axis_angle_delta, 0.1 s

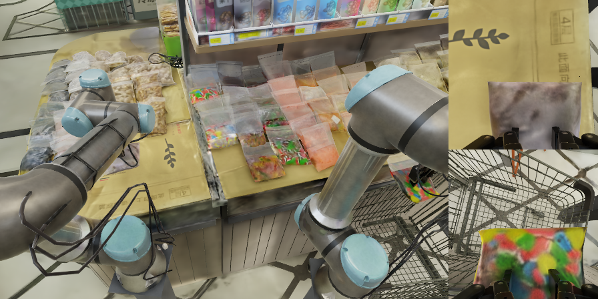R 347 -603 102, -9 4 -100, -46 89 8, 46. L 322 435 163, 0 0 -100, -96 -29 0, 36. Camera -319 22 924, 67 6 -74, 9 -100 1

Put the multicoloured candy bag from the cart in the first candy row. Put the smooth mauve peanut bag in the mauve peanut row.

right position: 1.1 9.8 5.5; rotation: -0.70 -0.43 -0.56 0.7; gripper: 0.6
left position: -4.5 11.3 -0.2; rotation: 0.00 0.01 -1.00 20.9; gripper: 0.0
